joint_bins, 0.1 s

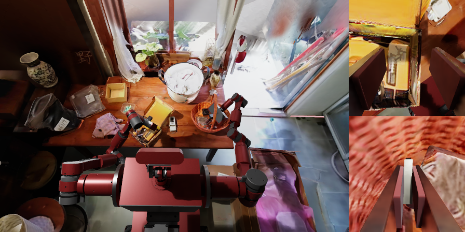R joints 156 -81 -54 -17 -1 114 -129, 545 -306 60, -35 59 -73, 90 44 -8, 8. L joints -115 -103 136 -114 -13 117 -24, 466 113 148, 22 -31 -93, -55 -82 14, 44. Camera -160 -45 1350, 51 0 -86, 1 -100 1

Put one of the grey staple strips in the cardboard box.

132 134 132 130 129 130 137 0 129 127 121 127 124 126 127 120
